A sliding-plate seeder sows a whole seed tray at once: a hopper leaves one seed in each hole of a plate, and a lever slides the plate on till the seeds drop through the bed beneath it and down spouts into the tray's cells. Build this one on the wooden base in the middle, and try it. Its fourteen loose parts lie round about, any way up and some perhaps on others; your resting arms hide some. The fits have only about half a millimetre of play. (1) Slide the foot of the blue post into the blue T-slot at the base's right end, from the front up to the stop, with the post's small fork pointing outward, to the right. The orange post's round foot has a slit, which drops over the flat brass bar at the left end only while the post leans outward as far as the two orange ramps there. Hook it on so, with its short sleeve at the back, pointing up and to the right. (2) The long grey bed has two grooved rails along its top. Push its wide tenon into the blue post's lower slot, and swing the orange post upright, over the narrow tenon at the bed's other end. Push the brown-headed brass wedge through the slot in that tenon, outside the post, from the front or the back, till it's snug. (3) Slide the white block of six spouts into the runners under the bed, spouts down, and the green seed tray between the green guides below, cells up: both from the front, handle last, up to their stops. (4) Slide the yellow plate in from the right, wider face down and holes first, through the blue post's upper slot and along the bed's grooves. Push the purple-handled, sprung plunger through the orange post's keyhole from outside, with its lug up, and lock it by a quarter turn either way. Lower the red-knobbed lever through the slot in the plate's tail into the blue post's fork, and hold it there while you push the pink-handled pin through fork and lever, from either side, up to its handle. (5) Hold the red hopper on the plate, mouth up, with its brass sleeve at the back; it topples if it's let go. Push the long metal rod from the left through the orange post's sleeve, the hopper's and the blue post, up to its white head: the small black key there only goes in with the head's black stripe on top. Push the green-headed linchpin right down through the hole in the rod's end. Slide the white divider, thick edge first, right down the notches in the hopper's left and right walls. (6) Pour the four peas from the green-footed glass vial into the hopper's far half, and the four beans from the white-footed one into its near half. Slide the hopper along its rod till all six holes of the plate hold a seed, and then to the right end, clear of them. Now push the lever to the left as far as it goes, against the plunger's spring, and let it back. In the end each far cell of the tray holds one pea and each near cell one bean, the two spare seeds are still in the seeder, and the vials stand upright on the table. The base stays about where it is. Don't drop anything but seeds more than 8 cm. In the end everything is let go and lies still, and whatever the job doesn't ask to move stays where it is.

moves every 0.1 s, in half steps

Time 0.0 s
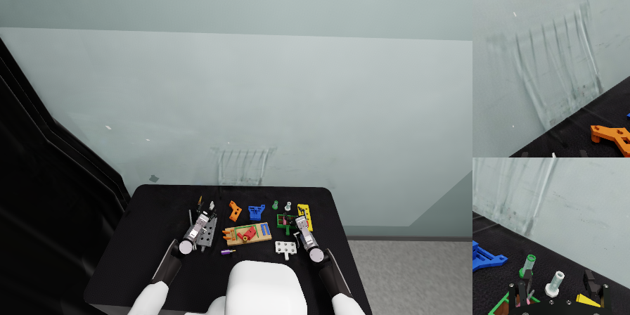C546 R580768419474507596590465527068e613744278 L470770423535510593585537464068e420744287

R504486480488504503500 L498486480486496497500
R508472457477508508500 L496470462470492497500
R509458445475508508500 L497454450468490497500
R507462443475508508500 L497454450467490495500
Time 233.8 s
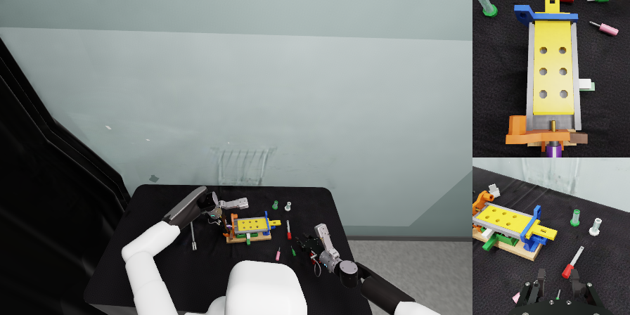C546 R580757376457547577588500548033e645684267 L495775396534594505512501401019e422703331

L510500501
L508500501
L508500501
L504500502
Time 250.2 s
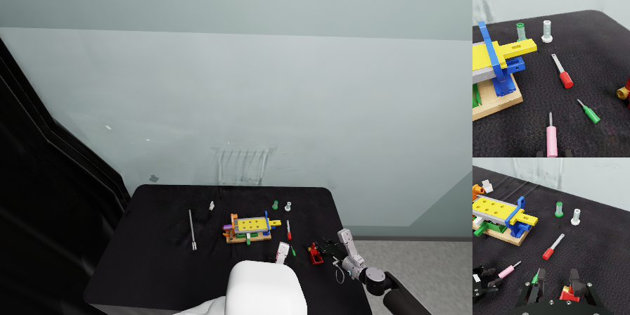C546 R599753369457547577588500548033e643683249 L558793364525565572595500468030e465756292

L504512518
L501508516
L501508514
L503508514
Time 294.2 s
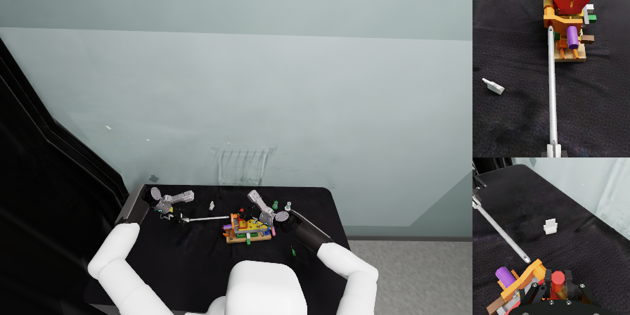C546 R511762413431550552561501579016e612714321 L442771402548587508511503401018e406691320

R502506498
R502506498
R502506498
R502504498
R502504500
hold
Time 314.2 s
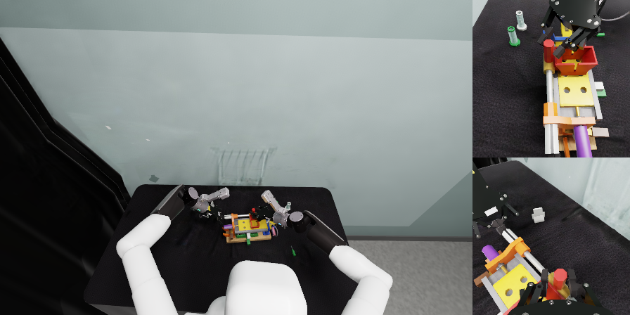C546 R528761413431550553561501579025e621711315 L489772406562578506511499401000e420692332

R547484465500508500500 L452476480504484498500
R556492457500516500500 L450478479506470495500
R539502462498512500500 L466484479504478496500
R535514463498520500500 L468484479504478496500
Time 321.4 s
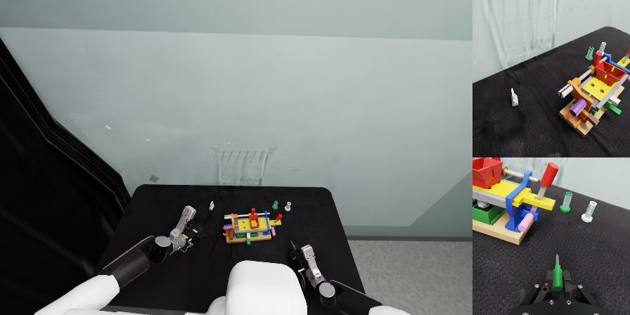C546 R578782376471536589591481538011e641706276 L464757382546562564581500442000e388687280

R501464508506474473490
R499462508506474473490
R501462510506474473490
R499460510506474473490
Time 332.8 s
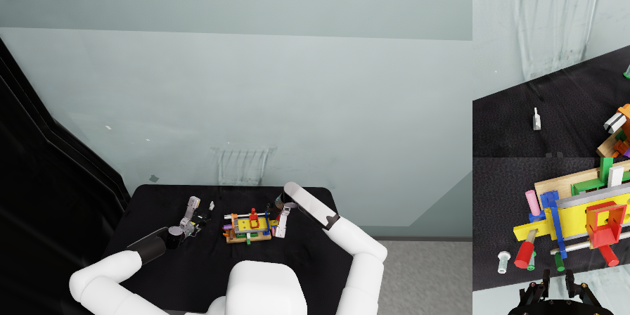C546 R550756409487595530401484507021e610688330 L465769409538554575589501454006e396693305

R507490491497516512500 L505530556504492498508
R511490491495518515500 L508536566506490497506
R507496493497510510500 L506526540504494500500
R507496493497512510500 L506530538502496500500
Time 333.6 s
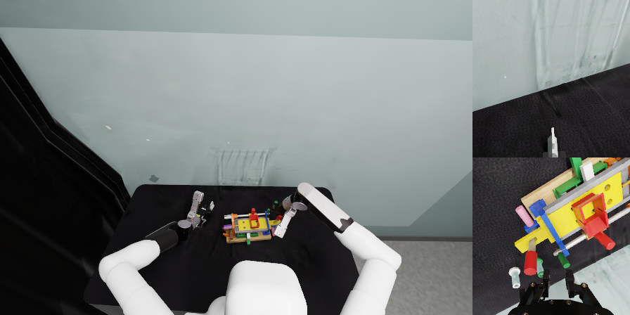C546 R553753405474592529412465533021e619688323 L467781429532549581593502462014e408703320

R518496482492528525500 L507526513
R516496482492528525500 L504510504
R516498482492528523500
R516500480492528523500 L504502500
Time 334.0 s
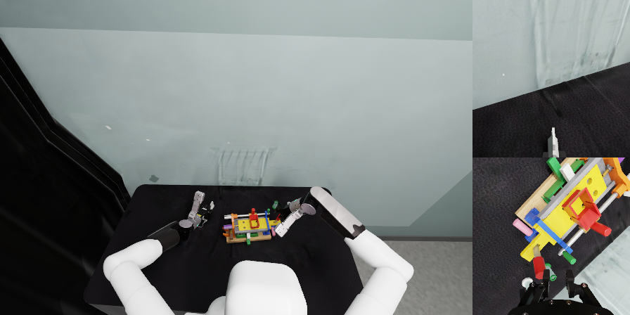C546 R556752402464589530428454552021e626690317 L467783431532549581593502462014e410705321

R518500480492528523500 L504502500
R518500480492528523500
R518500480492528525500
R518502480492528525500
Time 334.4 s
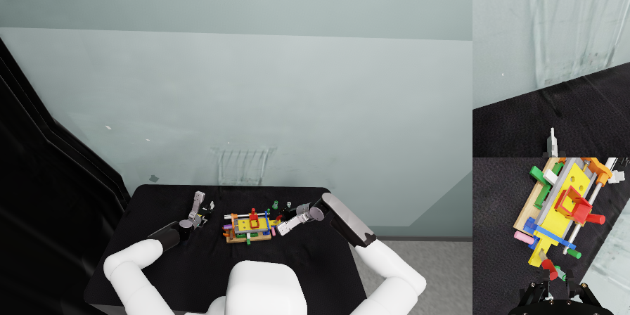C546 R559751398456583533450446568021e632691309 L468783431532549581593502462014e411705321

R520504480492530523500
R518504480492528523500
R518502478492528523500
R518502480490528523500
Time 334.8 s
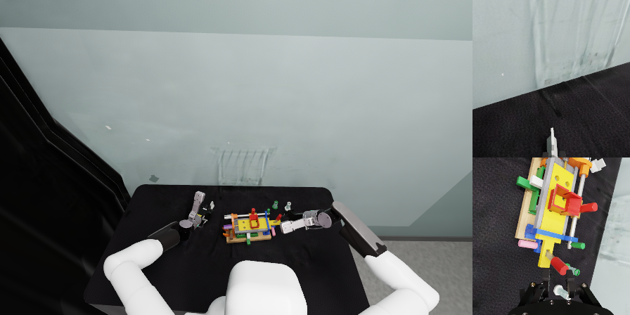C546 R563751394449577539475444579021e637693300 L468783431532549581593502462014e411705322

R518504480490528523500
R518504480492528523500
R518504478492528523500
R518504478492528523500
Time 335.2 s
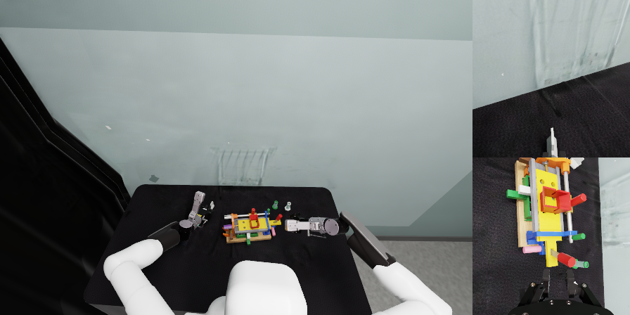C546 R566751391445570545501447584021e641693291 L468783431532549581593502462014e411705322

R520506480492528523500
R520506480492528523500
R520506480492530523500
R518506478490528523500
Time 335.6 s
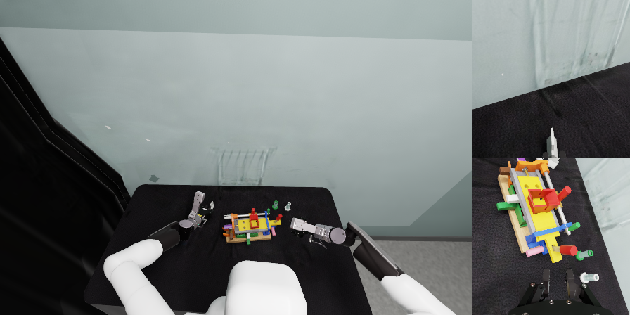C546 R569751387444563553528454584021e643691283 L468783431532549581593502462014e411705322

R518508478490528521500
R518508480492528521500
R518510478492528523500
R518512476492528523500
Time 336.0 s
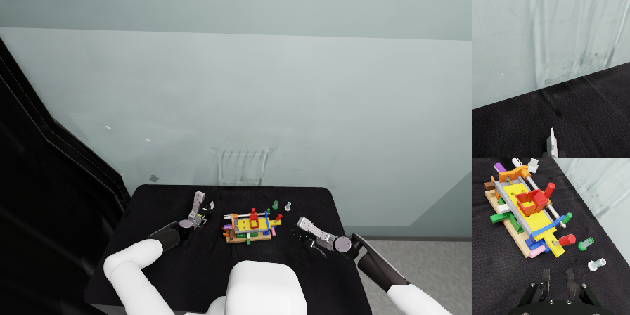C546 R573751384445557562552465578021e645689276 L468783431532549581593502462014e411705322

R518514476490528523500
R516514478490528523500
R516516480492528523500
R514516479492526523500
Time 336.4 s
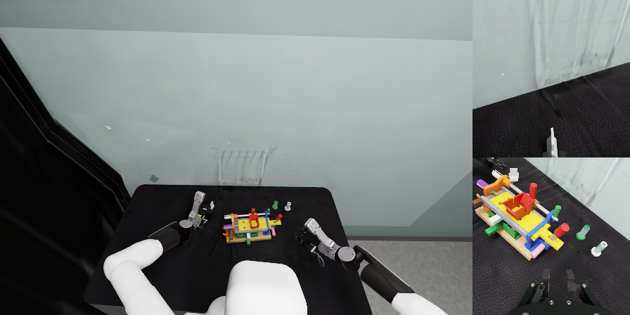C546 R576753381450551570572480567021e645686271 L468783431532549581593502462014e411705322

R508514483493516513500
R507512487495514511500
R507508489495516515500
R509512487493518515500
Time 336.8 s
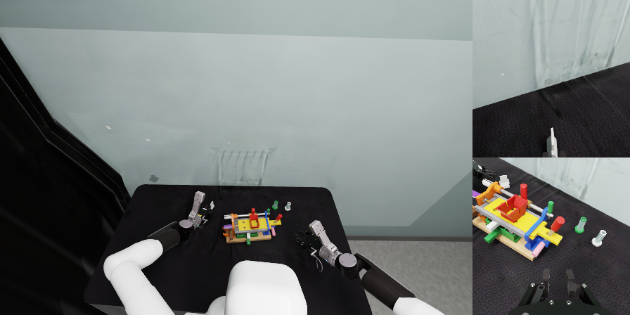C546 R578755379453549573581490558021e645685268 L468783431532549581593502462014e411705322

R505508491497510508500
R503508492497508508500
R509508491495514511500
R509510489495518513500
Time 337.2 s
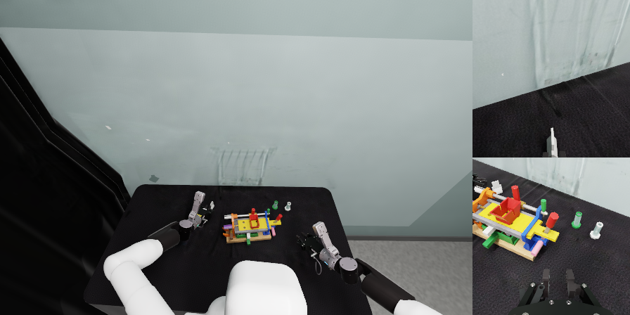C546 R579756377457548576586498551021e645685267 L468783431532549581593502462014e411705322

R503508492497510508500
R501508494
hold
hold
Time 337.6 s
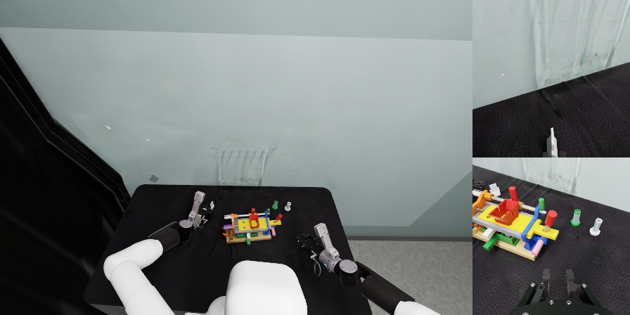C546 R579756376457548577588500548021e645684267 L468783431532549581593502462014e411705322

hold
L505508512
L508514521
L510514523
L506512520
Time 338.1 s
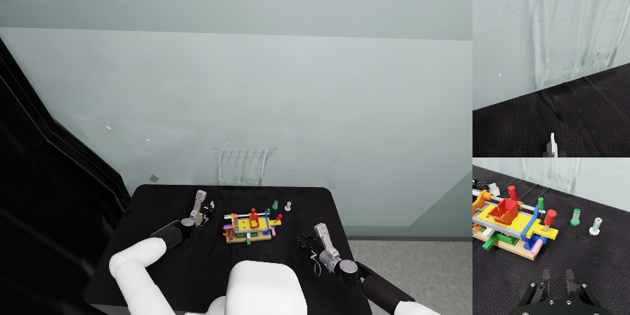C546 R580757376457548577588500548021e645684267 L469786434532549581593502462014e414707324

L506510518
L505510514
L505508514
L503504508
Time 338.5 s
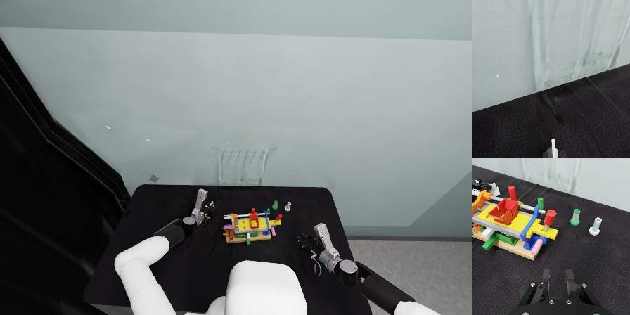C546 R580757376457548577588500548021e645684267 L470787437532549581593502462014e417708326

L503504508
L503506510
L503506508
L500504504498500500486
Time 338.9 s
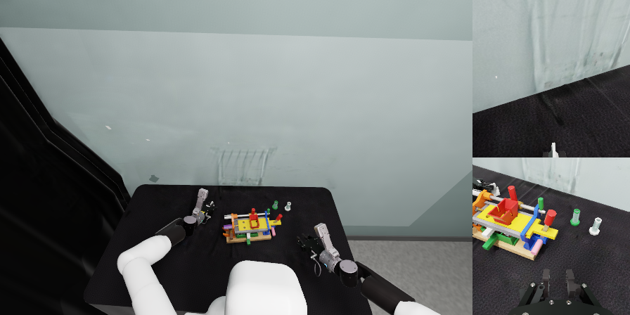C546 R580757376457548577588500548021e645684267 L471788438532549581593502462010e419709327

L500502500498500500486
L500500500500500502493
hold
hold
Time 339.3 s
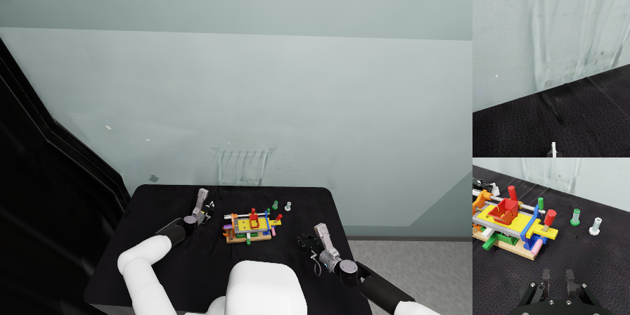C546 R580757376457548577588500548021e645684267 L470788438532550581593502462003e418709327

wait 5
L500474500
L502450500
L506414497502510498497
L513394493500520498497
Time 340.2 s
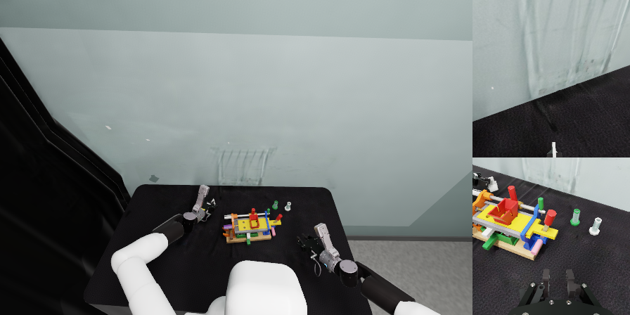C546 R580757376457548577588500548021e645684267 L473778437536551578590502457003e414703325

L517384490500528498497
L523382490502532498497
L521384488502532498497
L523384486502532498497
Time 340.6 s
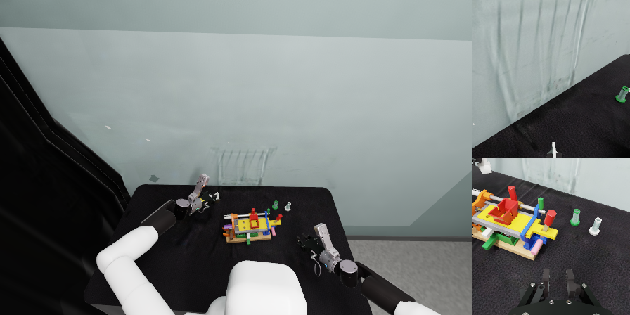C546 R580757376457548577588500548021e645684267 L479757433554551567577500437003e409693323

L532392481502530498497
L544400474502530498497
L555434467500528498497
L555460467500524498497
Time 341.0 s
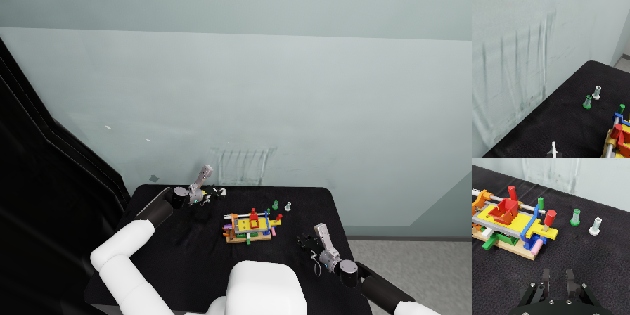C546 R580757376457548577588500548021e645684267 L487741428566550555564500423003e408687322

L559480464500524500497
L563488462500524500497
L565496460500522498497
L565500460500522498497
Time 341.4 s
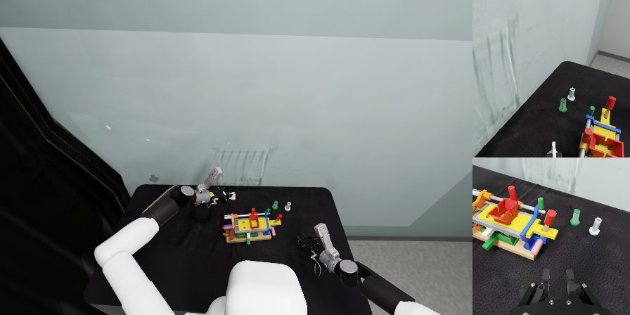C546 R580757376457548577588500548021e645684267 L501739419575550542549499413004e410686325

L564502458498524500497
L564504458498524500497
L563504462500522498497
L559514464500522498497
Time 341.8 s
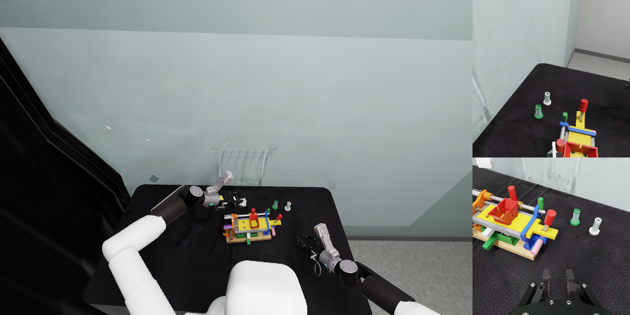C546 R580757376457548577588500548021e645684267 L514739411582550529534498406004e415686328

L557526463498524500497
L555532463498522500497
L534520479500512498497
L525526484498510498497
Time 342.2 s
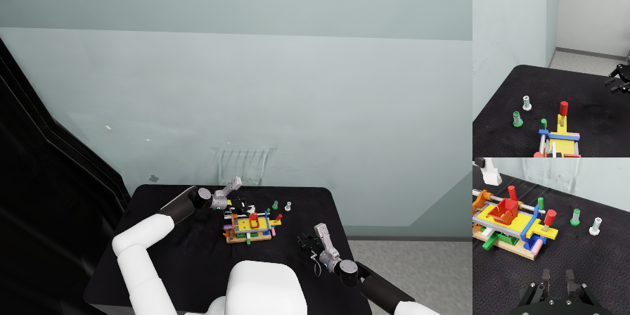C546 R580757376457548577588500548021e645684267 L523744405585550518522498402004e420688332

L521530486498512500497
L524534482498514500497
L521528486500510500497
L509518493
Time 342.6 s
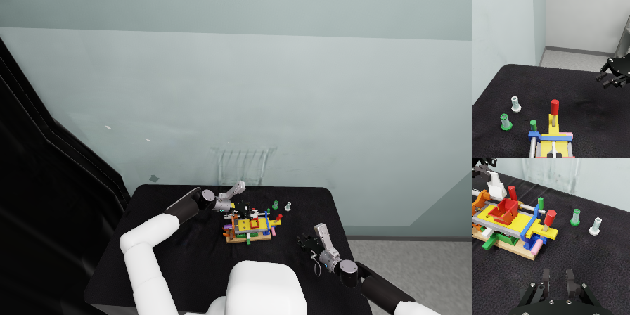C546 R580757376457548577588500548021e645684267 L527749402586550511514498401004e424690334

L506514495
L504516498498502500497
L506520495
L506518495
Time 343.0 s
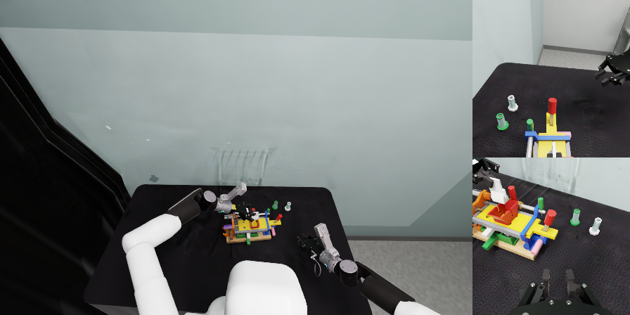C546 R580757376457548577588500548021e645684267 L528751401586550510513497401004e425691335

L504514498
L500514500
L498516500
L498514500
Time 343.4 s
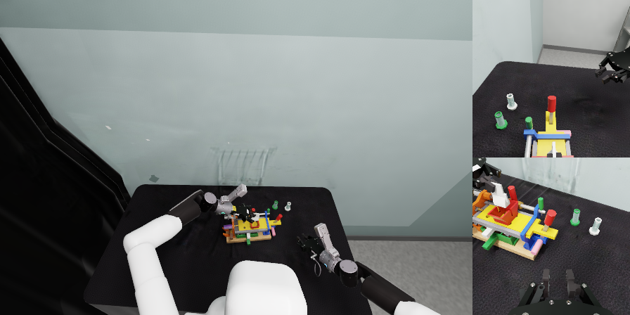C546 R580757376457548577588500548021e645684267 L529754401586550510513497401004e425692335

L500508500
hold
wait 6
L500500500502502500497
L498500500
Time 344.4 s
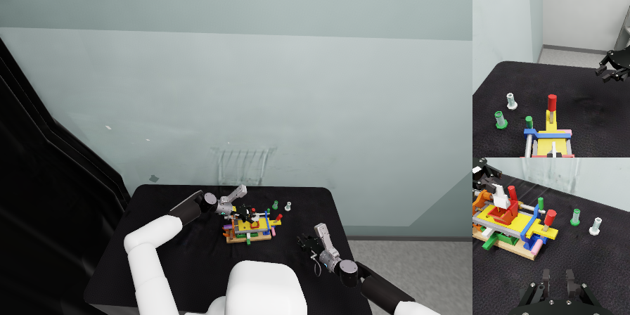C546 R580757376457548577588500548021e645684267 L529754401586550510513498401004e426693335

hold
hold
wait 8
L500506500
L500512500
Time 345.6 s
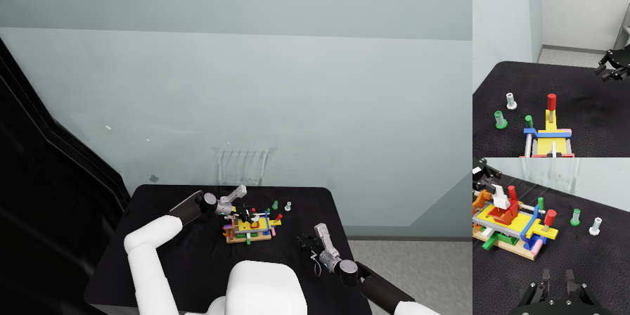C546 R580757376457548577588500548021e645684267 L528755401586550509512498401004e426693335

L500516500
L502516500
L502516498
L502510498
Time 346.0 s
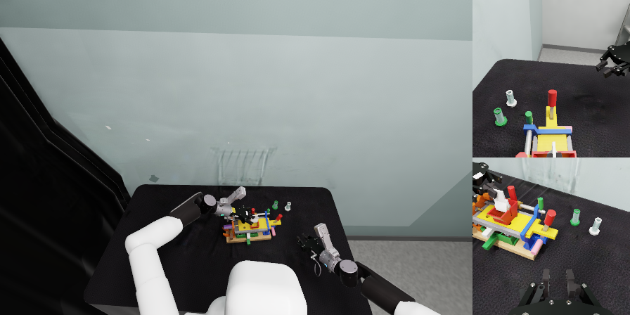C546 R580757376457548577588500548021e645684267 L528758401586550509512498401004e426694335

L504504498
hold
hold
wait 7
L500506500
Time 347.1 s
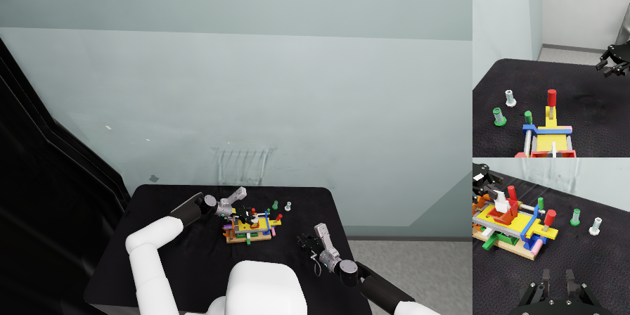C546 R580757376457548577588500548021e645684267 L529758401586550509512498401004e426695335

L498512500
L498512500502500500497
L498512500
L498512500
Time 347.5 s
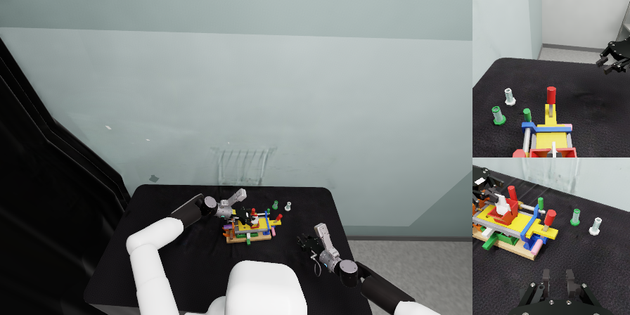C546 R580757376457548577588500548021e645684267 L529761400586550510512498401004e427696335

L498508500
hold
hold
hold
L500506502
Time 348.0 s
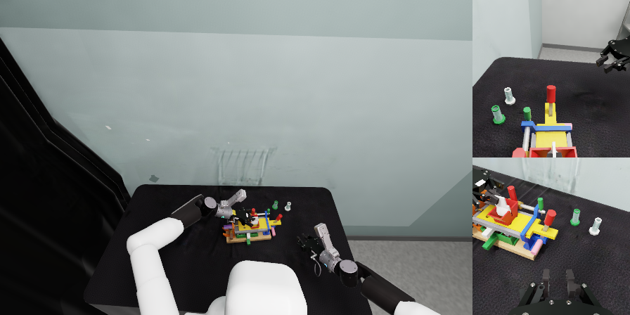C546 R580757376457548577588500548021e645684267 L529761400586550510512498401004e427696335

L500512500504500500497
L500514500
L500512498
L498512500
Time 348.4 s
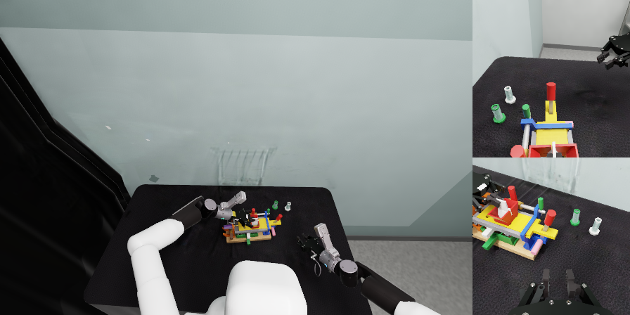C546 R580757376457548577588500548021e645684267 L529764400586550510512500401004e427697335

L500508500
hold
hold
hold
L498502500500500500514
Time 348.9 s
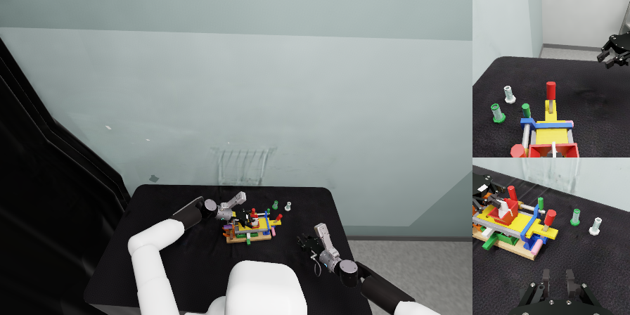C546 R580757376457548577588500548021e645684267 L529764400586550510512500401004e427698336

L498502500500500500510
L498502500500500500507
hold
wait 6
L482488498
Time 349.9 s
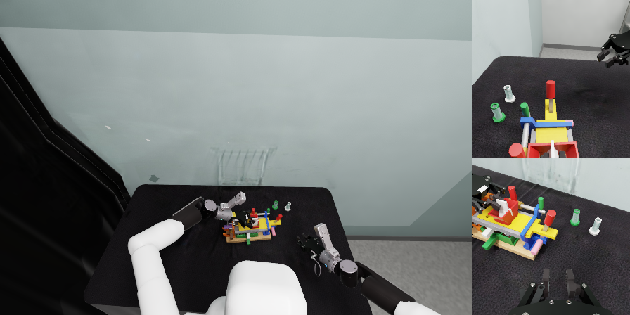C546 R580757376457548577588500548021e645684267 L528764400586550510512500401013e426697335

L461478496
L439474494500492502500
L431478488498484502500
L436482486498484502500
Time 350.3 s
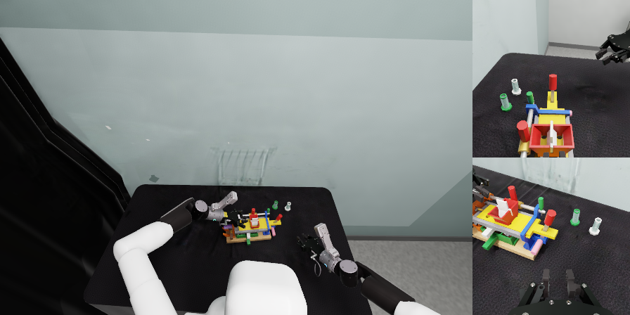C546 R580757376457548577588500548021e645684267 L517761398585551515518500402013e417694329

L436486482498480502500
L432488480498474504500
L438492480496476504500
L442492477496476502500
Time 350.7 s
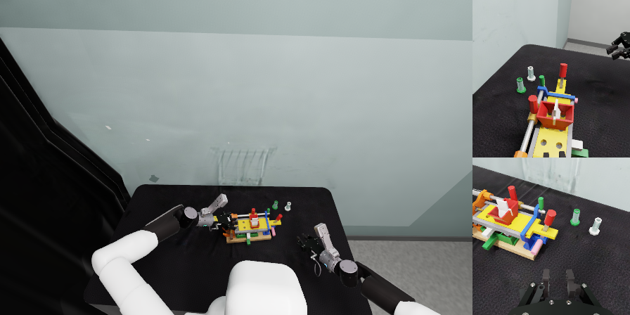C546 R580757376457548577588500548021e645684267 L505759395580553528534499406013e405691319

L436494478496472502500
L440496480496474504500
L440494478498474504500
L435492476498472504500
